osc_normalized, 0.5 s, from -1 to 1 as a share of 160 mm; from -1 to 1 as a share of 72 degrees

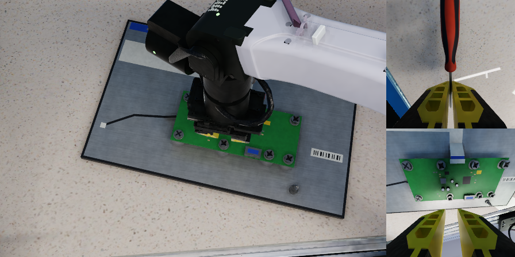R 219 -48 89, -7 -7 -100, -30 -95 8, 20. L 366 401 58, 18 -7 -98, -28 -96 2, 4. Camera -19 31 711, 37 -5 -93, -8 -100 2

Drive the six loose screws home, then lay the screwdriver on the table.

[-0.001, 0.003, -0.001, 0.000, 0.000, 0.000, 0.59, 0.002, 0.002, -0.003, 0.000, 0.000, 0.000, 1.00]
